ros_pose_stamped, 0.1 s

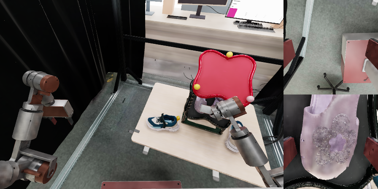R 557 -462 161, 54 -48 -69, -50 -84 19, 80. L 465 423 198, -2 2 -100, -2 -100 -2, 84. Base. Camera 60 -2 830, 69 -1 -72, -1 -100 0
right_pose: {position: {x: 0.5570, y: -0.4616, z: 0.1611}, orientation: {x: 0.895, y: -0.208, z: 0.347, w: 0.188}}
right_gripper: {position: 0.0800}
left_pose: {position: {x: 0.4648, y: 0.4232, z: 0.1979}, orientation: {x: -1.000, y: 0.011, z: 0.013, w: 0.008}}
left_gripper: {position: 0.0840}
base: {forward: 0.0000, left: 0.0000, turn_left: 0.000}

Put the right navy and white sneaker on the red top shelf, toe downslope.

right_pose: {position: {x: 0.5491, y: -0.4582, z: 0.1700}, orientation: {x: 0.896, y: -0.205, z: 0.345, w: 0.189}}
left_pose: {position: {x: 0.4649, y: 0.4231, z: 0.1978}, orientation: {x: -1.000, y: 0.011, z: 0.013, w: 0.008}}
